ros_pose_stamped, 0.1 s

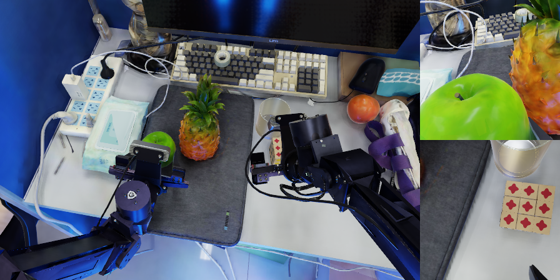R 427 -162 122, 46 20 -87, 19 -97 -12, 88. L 465 105 99, 96 -12 -25, -16 -98 -13, 77. Camera 139 -18 764, 47 0 -88, 1 -100 0
right_pose: {position: {x: 0.4267, y: -0.1619, z: 0.1219}, orientation: {x: -0.963, y: -0.077, z: -0.243, w: 0.082}}
right_gripper: {position: 0.0876}
left_pose: {position: {x: 0.4647, y: 0.1050, z: 0.0986}, orientation: {x: -0.785, y: 0.101, z: -0.611, w: 0.002}}
left_gripper: {position: 0.0773}

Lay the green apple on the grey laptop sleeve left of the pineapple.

right_pose: {position: {x: 0.4401, y: -0.1801, z: 0.1091}, orientation: {x: -0.962, y: -0.047, z: -0.264, w: 0.044}}
right_gripper: {position: 0.0878}
left_pose: {position: {x: 0.4788, y: 0.1177, z: 0.0921}, orientation: {x: -0.793, y: 0.052, z: -0.605, w: 0.041}}
left_gripper: {position: 0.0376}
